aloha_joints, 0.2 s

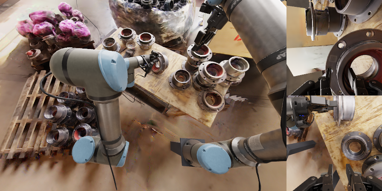R joints -79 -103 -74 -105 111 -28, 534 -242 343, -23 31 -92, 54 -75 -39, 30. L joints -94 -128 -113 30 46 113, 640 -59 149, 54 -75 -39, -23 31 -92, 38. Camera 71 7 762, 38 5 -92, 6 -100 -3
[-1.638, -2.234, -1.979, 0.521, 0.801, 1.980, 0.44, -1.387, -1.803, -1.287, -1.834, 1.934, -0.482, 0.35]

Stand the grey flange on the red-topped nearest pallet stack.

[-1.649, -2.247, -1.970, 0.538, 0.819, 1.965, 0.00, -1.420, -1.696, -1.340, -1.904, 1.926, -0.515, 0.34]
